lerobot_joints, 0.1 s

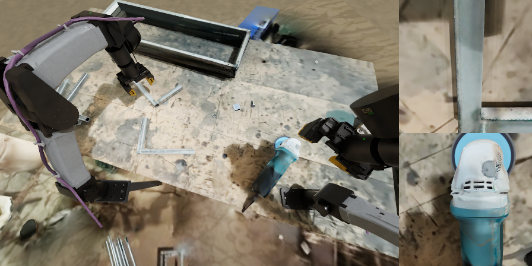R joints 36 59 66 -85 10 76, 154 -321 197, 26 -2 -97, -63 -76 -16, 92. L joints -16 133 123 -81 0 -58, 431 277 89, -1 1 -100, 68 -74 -1, 70. Camera 65 -4 549, 33 4 -94, 3 -100 -3
{"right_j1.pos": 36.4, "right_j2.pos": 59.5, "right_j3.pos": 66.0, "right_j4.pos": -84.6, "right_j5.pos": 9.7, "right_j6.pos": 75.8, "right_grip.pos": 98, "left_j1.pos": -16.0, "left_j2.pos": 132.9, "left_j3.pos": 123.4, "left_j4.pos": -80.9, "left_j5.pos": -0.1, "left_j6.pos": -58.5, "left_grip.pos": 75}

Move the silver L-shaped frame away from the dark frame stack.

{"right_j1.pos": 36.4, "right_j2.pos": 59.5, "right_j3.pos": 66.0, "right_j4.pos": -84.6, "right_j5.pos": 9.6, "right_j6.pos": 75.8, "right_grip.pos": 100, "left_j1.pos": -15.5, "left_j2.pos": 133.7, "left_j3.pos": 119.0, "left_j4.pos": -74.1, "left_j5.pos": 0.0, "left_j6.pos": -57.9, "left_grip.pos": 74}
